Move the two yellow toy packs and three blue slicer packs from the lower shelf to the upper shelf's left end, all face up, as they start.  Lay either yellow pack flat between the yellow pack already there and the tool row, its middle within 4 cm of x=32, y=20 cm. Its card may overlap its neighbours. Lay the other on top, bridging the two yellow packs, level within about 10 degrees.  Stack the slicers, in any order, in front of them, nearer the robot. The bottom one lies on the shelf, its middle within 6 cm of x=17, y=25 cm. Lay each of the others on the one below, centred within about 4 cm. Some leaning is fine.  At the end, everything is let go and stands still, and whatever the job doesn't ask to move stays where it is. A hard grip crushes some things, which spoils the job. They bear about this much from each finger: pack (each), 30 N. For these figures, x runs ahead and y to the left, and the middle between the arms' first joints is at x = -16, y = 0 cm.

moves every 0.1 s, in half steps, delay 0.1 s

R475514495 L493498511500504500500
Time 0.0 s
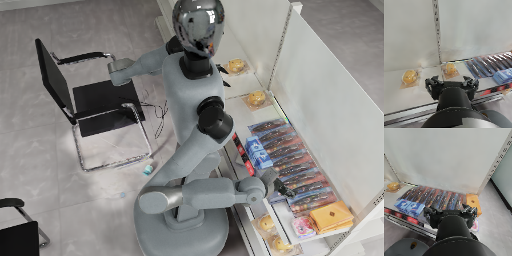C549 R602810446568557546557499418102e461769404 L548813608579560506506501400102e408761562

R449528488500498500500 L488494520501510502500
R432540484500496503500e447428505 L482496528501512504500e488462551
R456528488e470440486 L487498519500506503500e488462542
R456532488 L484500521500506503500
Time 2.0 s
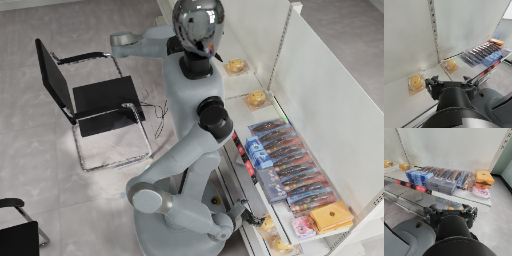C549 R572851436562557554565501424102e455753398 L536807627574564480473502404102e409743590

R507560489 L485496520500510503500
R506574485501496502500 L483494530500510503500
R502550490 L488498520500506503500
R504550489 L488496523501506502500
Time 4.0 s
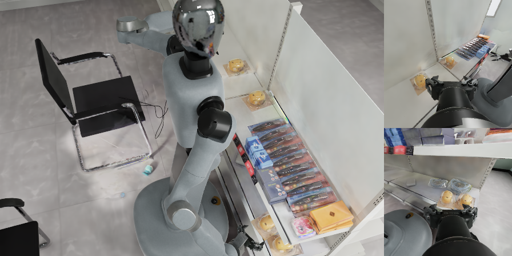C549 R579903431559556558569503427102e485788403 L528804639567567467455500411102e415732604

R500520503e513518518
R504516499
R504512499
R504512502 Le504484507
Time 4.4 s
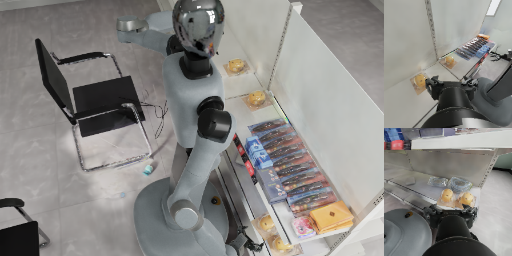C549 R579907431559556558569504428102e487791406 L528804639566567467455500411102e415731604

R503512503 Le504484507
R501514504
R500508503
R498504501
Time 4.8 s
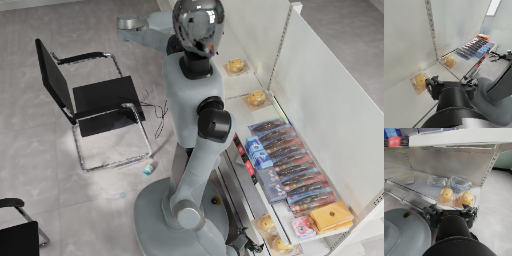C549 R580909431559556558569503427102e489792407 L528804639566567467455500411102e415730605

hold
hold
hold
hold
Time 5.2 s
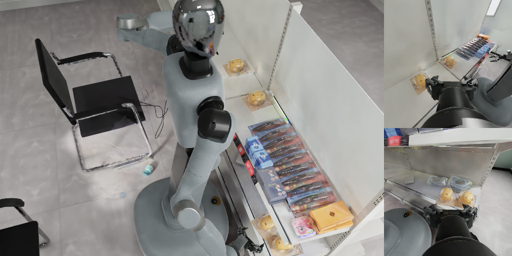C549 R579910431559556558569504427102e490792407 L528804639566567467455500411102e415730605

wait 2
R518508524500500500488
R536516546500498500488
R549518558502500499491
R533512533
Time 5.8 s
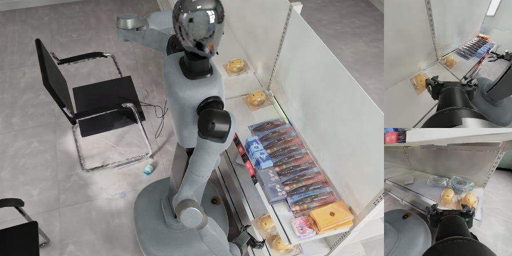C549 R584912437558556559569503428092e492795409 L528804639566567467455500411102e415729605

R528516534
R535524541
R546520555
R544522549
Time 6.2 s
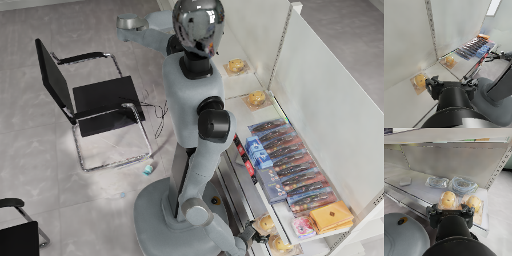C549 R591915445558556559569503428091e498799414 L528804639566567467455500411102e415729605

R536524540500500500500
R530522532
R520516520
R516514516
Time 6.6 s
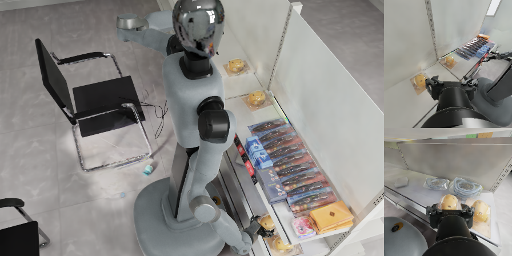C549 R598919453558556559570503428091e505802419 L528804639566567467455500411102e415729605

R513514513
R514512514
R512512511
R508510509
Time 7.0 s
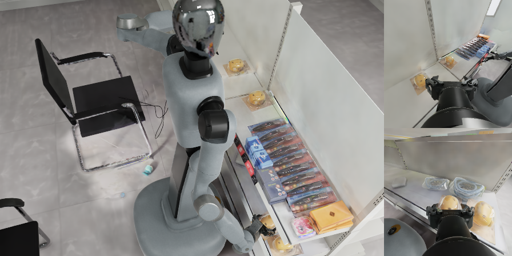C549 R600922456558556559569503428091e509804421 L528804639566567467455500411102e415729605

R508508506e517500496
R508508506e516500494
R507508505
R508506504
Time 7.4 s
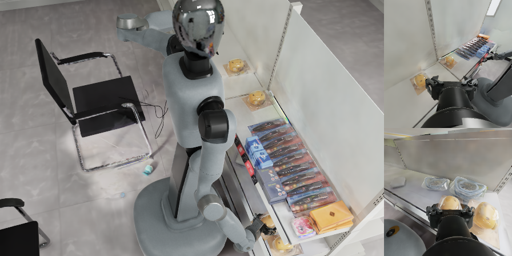C549 R602924458558556559570504428091e513804421 L528804639566567467455500411102e415729605

R506504500
hold
hold
hold
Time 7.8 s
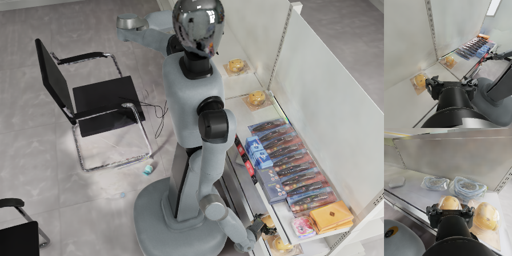C549 R603924458558556559569504428091e514804422 L528804639566567467455500411102e415729605

hold
R500500500500500500494
R500500500500500500494
R500500500500500500487
R500500500500500500487
R500500500500500500487
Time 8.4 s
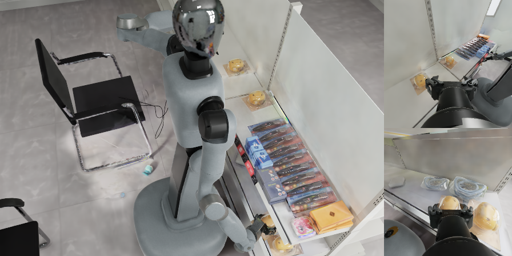C549 R603924458558556559569503428080e514804422 L528804639566567467455500411102e415729605

R500500500500500500487
R500500500500500500487
R500500500500500500487
R500500500500500500487
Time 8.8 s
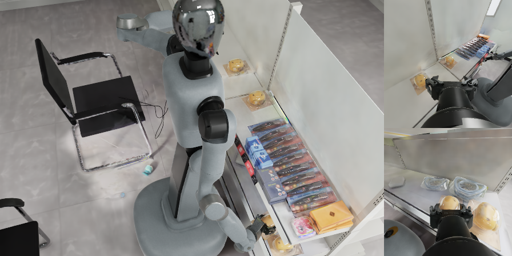C549 R603924458558556559569503428073e514804422 L528804639566567467455500411102e415729605

R500500500500500500494
R500500500500500500494
R498500501500500500494
R498500501500500500504
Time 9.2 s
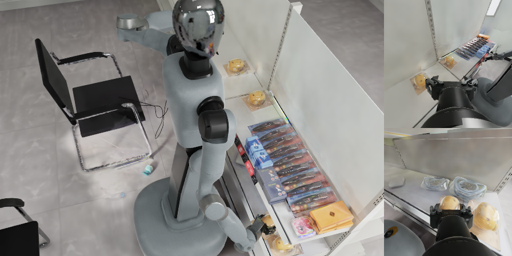C549 R603924458558556559569503428073e513804421 L528804639566567467455500411102e415729605

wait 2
R475492492
R453486484
R435480476499504498500
R437474475499508498500
R438474479500508497500
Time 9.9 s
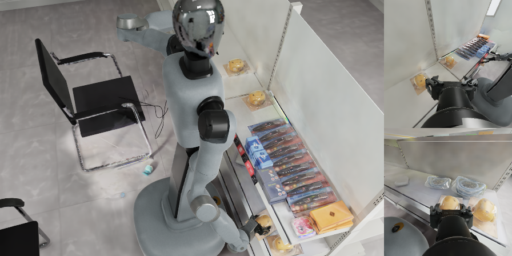C549 R593921456559556558568503427073e503802419 L528804639566567467455500411102e415729605

R441472482500510497500
R439470480500512497500
R435470481502510496500
R457480486500506497500e463476481
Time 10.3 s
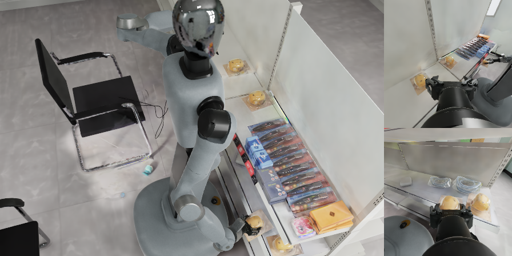C549 R580916452564555554563502423073e488796416 L528804639566567467455500411102e415729605

R460478484500508497500e464472478
R452468486500508497500
R431468482502508499500
R457476489502506499500
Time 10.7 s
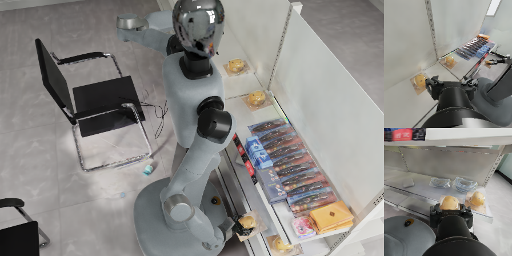C549 R570911449568553550559501419073e479790413 L528804639566567467455500411102e415729605

R459454482500508497500
R448424478499512496500
R441404479500510497500e422410466
R459392485500508497500e436404457
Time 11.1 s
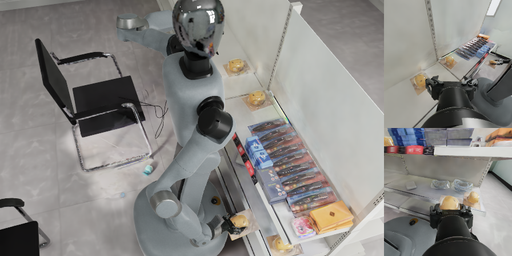C549 R560901446572553545553500415073e466780411 L528804639566567467455500411102e415729605

R484382490
R493380495503502497500
R508376491
R506378492
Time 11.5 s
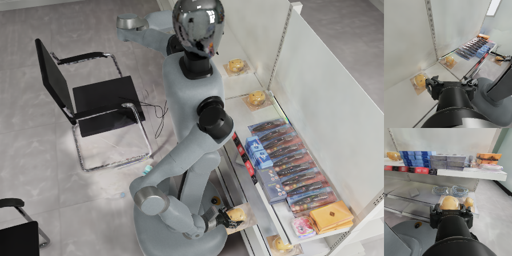C549 R556878444574552543550500414073e455761404 L528804639566567467455500411102e415729605

R508378494500500497500
R508380494500502497500
R508380494
R507380496500500497500e490398479
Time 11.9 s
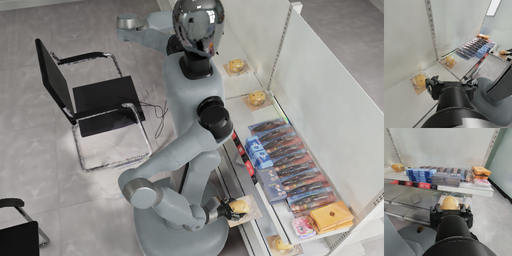C549 R556855442575551543549500413073e450742400 L528804639566567467455500411102e415729605

R515382506500496497500e498404478
R521384516500494497500
R541394536499488498500
R553408554498482501500
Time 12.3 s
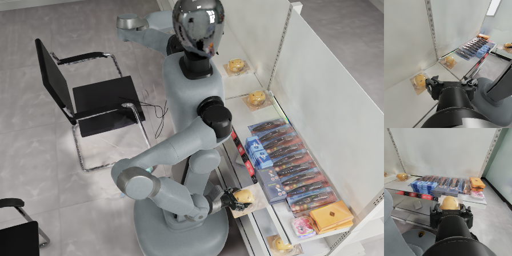C549 R560833444574551544551500414073e449725397 L528804639566567467455500411102e415729605

R557434562502478499500
R552460559499480498500e519538479
R551472554499482498500e519554482
R539474538500488497500
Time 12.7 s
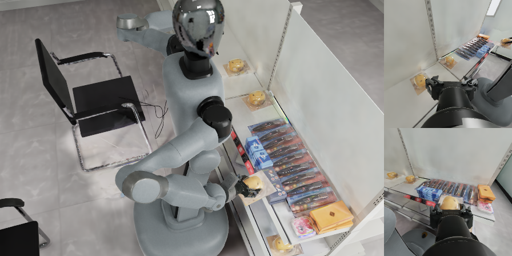C549 R569823455567553553562500422073e454725391 L528804639566567467455500411102e415729605

R536484537500488500500
R543490548500486500500
R553484560500482497500
R533490543500488500500
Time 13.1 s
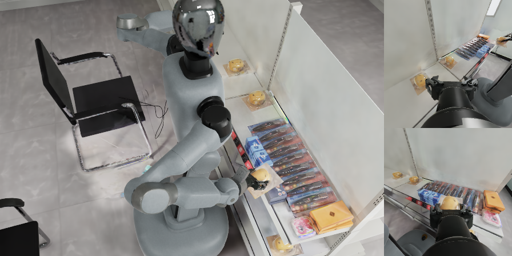C549 R577821463561554558569499428073e461734385 L528804639566567467455500411102e415729605

R532488544500490500500e538550484
R538492554500490500500e550566482
R548486567502488499500
R532490544502492499500
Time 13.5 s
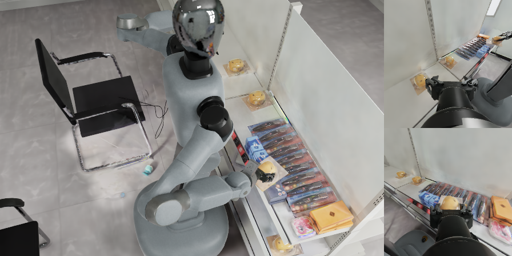C549 R584820472556555562574500433073e471746381 L528804639566567467455500411102e415729605

R530488542500492497500
R534496553498494501500
R542492566500492500500
R527492545502494499500
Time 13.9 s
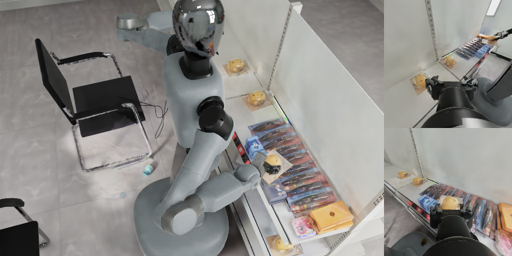C549 R591819482552556564577500437073e482757378 L528804639566567467455500411102e415729605

R529492544
R531500555498498501500
R537494569e586562512
R526492546e565530500
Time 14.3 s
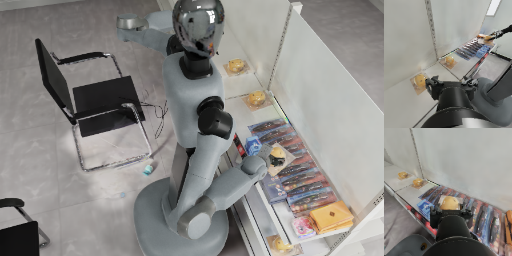C549 R597819492551557565579500438073e494769380 L528804639566567467455500411102e415729605

R520496546
R526502556
R532496570
R523496546e559530518
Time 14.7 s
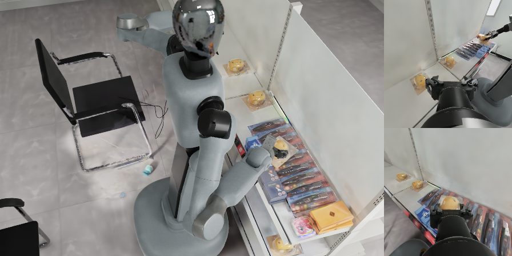C549 R601819503551557565579499439073e506778384 L528804639566567467455500411102e415729605

R517496548500502500500e559526518
R518502558
R520498577501502502500
R514500548e588500505
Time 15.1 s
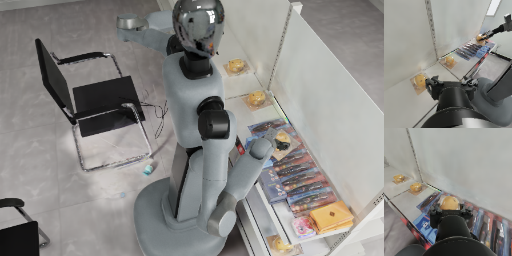C549 R605819514552557563578500437073e519785390 L528804639566567467455500411102e415729605

R509502548
R509504560499504498500
R509502576
R502502553500502500500e563506528
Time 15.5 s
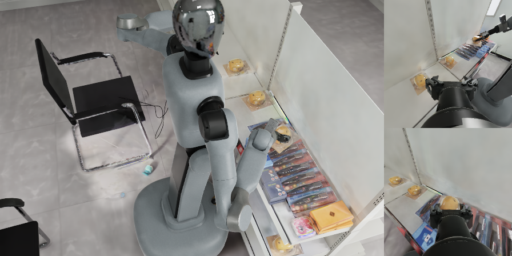C549 R608820525553558562576499435073e534788395 L528804639566567467455500411102e415729605

R503502547500504500500
R502506561500506500500
R496506576501506502500
R497504549e542510543
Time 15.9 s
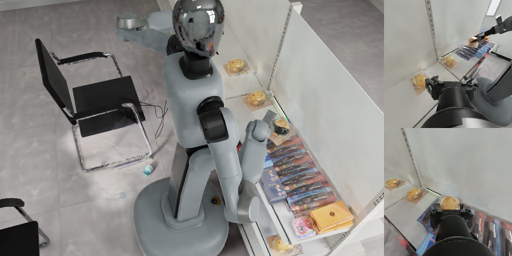C549 R608821537556558559573499432073e543793406 L528804639566567467455500411102e415729605

R494504549500504500500
R498506559499510498500
R486508577503508500500e518528584
R491506549e531506547
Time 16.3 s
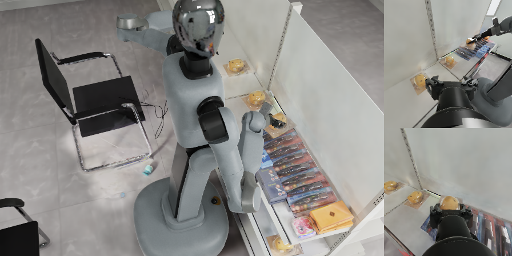C549 R607822549559558557570500428073e547798419 L528804639566567467455500411102e415729605

R494506546500506500500
R496506561499510498500
R485508578501508502500e518514587
R493508548e534496550
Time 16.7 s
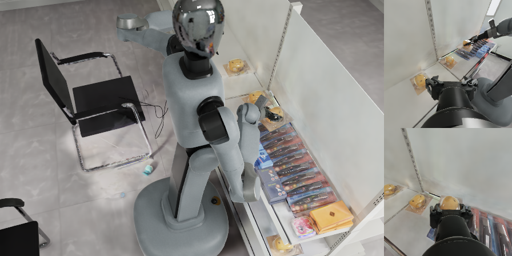C549 R605823560562558553565500424073e549801432 L528804639566567467455500411102e415729605

R497506547499504498500
R496508558499510498500
R485510575500510500500e514500588
R493508548e531488552
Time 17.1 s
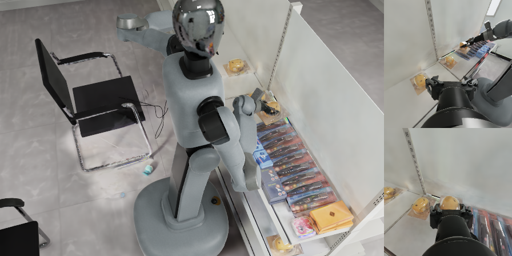C549 R603824571565558550561500421073e552802445 L528804639566567467455500411102e415729605

R498518544499504498500
R497532549500508500500
R488538557498506501500e510490562
R495528535e523484540
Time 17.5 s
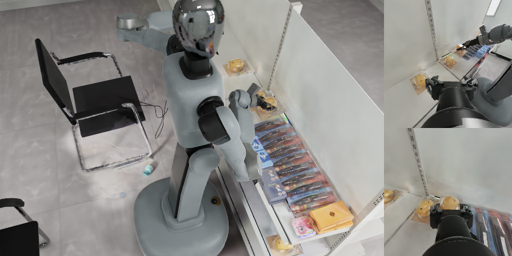C549 R602829582567558547558500418073e554801456 L528804639566567467455500411102e415729605

R504528515499502498500
R505536503
R500540500
R499532498e513494500
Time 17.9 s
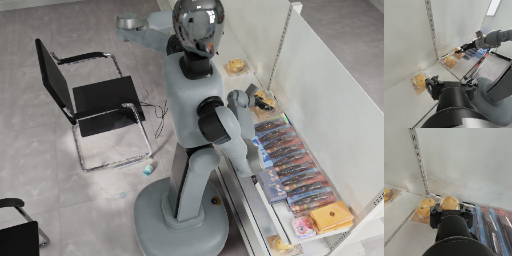C549 R602835585568557546556499417073e556799460 L528804639566567467455500411102e415729605

R500526500e516492500
R506518498
R504516499
R503514500
